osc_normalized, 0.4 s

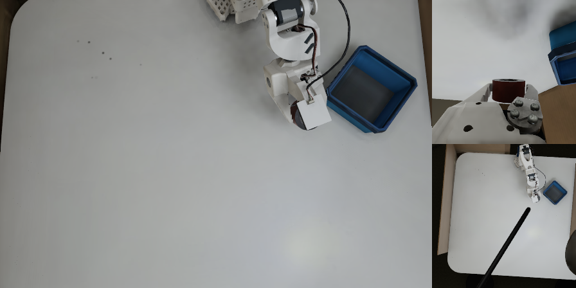R 225 80 88, 61 19 -77, -30 95 0, 43. Camera 363 -49 590, -19 0 -98, 4 100 -1

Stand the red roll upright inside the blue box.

[-0.086, 0.250, 0.061, -0.124, 0.308, 0.273, 0.52]
